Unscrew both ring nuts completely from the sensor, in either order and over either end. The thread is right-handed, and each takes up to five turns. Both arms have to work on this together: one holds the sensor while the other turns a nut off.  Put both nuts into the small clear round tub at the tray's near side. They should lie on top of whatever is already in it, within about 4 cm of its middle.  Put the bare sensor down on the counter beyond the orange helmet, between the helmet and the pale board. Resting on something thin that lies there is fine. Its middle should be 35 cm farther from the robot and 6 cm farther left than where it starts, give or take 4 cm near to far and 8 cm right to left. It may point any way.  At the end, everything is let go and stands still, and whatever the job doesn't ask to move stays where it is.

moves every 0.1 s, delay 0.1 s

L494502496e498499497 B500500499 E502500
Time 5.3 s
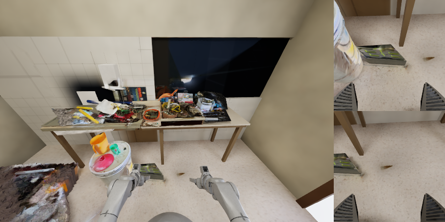C530 R559716350500587550600499501118e549609232 L445713355500587549600501499119e433608232 E500530

L478507484499499500500e492497488
L452513467498498501500e483493475
L429514450498498502500e474487462
L411510436498498504500e467479452
L397501424498500505500e461469445
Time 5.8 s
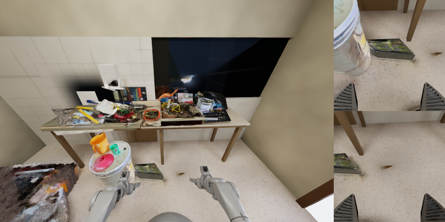C530 R559716350500587550600499501118e549609232 L419717337497588547600502502119e424602220 E500530

L389486418498504507500e458458442
L388467418497508509500e456447443
L395448423497513509500e455436448
L408431433496518510500e456426456
L428419445494524510500e458419467
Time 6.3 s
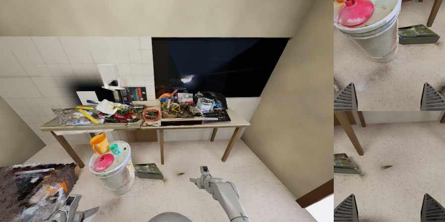C530 R559716350500587550600499501118e549609232 L364697301491589545598516488119e404577197 E500530

L452414459491529508500e461416480
L476417471489532507500e465417493
L497424481487534505500e470421504
L515434485485535503500e475428513
L526445487484534502500e479437520
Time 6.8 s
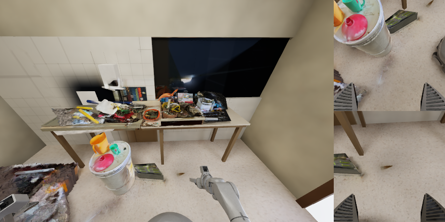C530 R559716350500587550600499501118e549609232 L352655288502595531575519437119e388540192 E500530

L533457486484531501500e484446523
L534467486485527500500e487456524
L530476487487523499500e490467523
L523484489490518499500e493478519
L515492493494511499500e496487512
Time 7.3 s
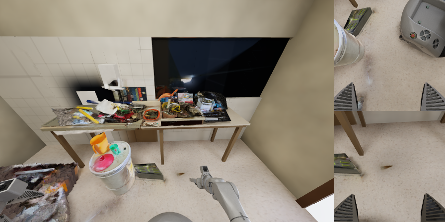C530 R559716350500587550600499501118e549609232 L365638283509599507541502409119e382520201 E500530

L508498496497504499500e498495505
L503500498
hold
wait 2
R499494507502499500500e502500501
R494478528507496500500e509502502
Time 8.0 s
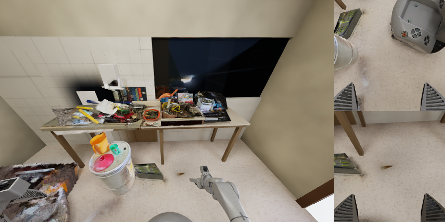C530 R559715351500586551600499501118e551609233 L367637282510599504538500407119e381518203 E500530

R484453554515491500500e519503504
R472426575522487500500e530503506
R457403580527483501500e539503508
R440386573530479502500e546501510
R422377554530476504500e552497512
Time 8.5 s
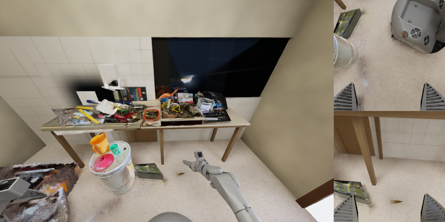C530 R538678382481562576597498526118e565609235 L367637282510599504538500407119e381518203 E500530

R408376525528473507500e557493514
R403382494526471508500e560487514
R404395464521470509500e560481514
R413411441515471510500e559476514
R428426427510474511500e556472513
